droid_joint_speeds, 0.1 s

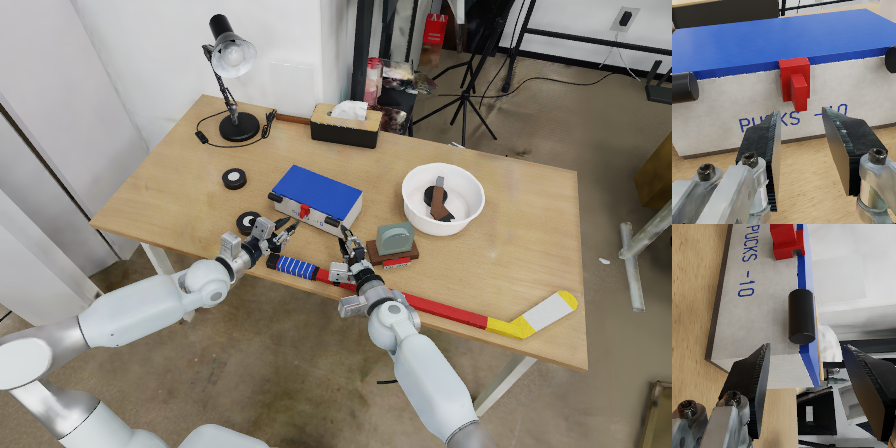R joints -91 -52 69 106 53 -2 7, 630 -24 100, 80 59 -13, 19 -4 98, 45. L joints 86 47 -68 -109 -138 5 -20, 641 119 87, 91 -33 -26, -34 -94 0, 25. Camera 30 -184 952, 58 17 -79, 28 -96 0

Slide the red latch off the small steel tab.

[0.00, 0.00, 0.00, 0.00, 0.00, 0.00, 0.00, 0.55, 0.29, 0.21, -0.07, 0.29, 0.00, -0.10, 0.09, 0.76]
